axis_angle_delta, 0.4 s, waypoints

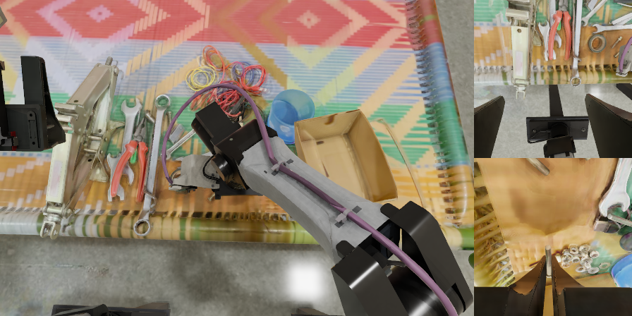R 288 -35 43, 7 5 -100, 100 5 8, 5. L 273 276 315, 48 -1 -88, 2 -100 2, 87. Camera 107 -6 703, 34 1 -94, 3 -100 0

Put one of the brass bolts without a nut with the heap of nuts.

right position: 3.9 -4.6 2.0; rotation: 0.00 -0.77 0.63 5.0; gripper: 0.0
left position: 0.0 0.0 0.0
